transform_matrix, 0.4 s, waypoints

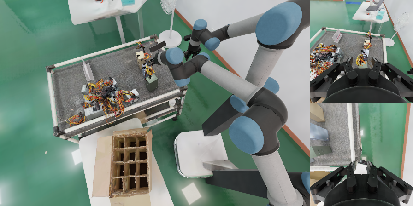R 329 -634 277, -1 0 -100, -97 -26 1, 43. L 622 -513 423, 32 -59 -74, -88 -48 1, 63. Camera 669 127 1159, -4 -42 -91, -100 9 0
right matrix: 0.260 -0.966 -0.005 0.329 -0.966 -0.260 -0.001 -0.634 -0.001 0.005 -1.000 0.277; gripper: 0.043
left matrix: 0.363 -0.877 0.316 0.622 -0.650 -0.481 -0.588 -0.513 0.667 0.008 -0.745 0.423; gripper: 0.063

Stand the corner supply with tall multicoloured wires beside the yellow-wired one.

right gripper: 0.042
left matrix: 0.362 -0.876 0.319 0.616 -0.648 -0.483 -0.589 -0.498 0.670 0.006 -0.742 0.465; gripper: 0.064
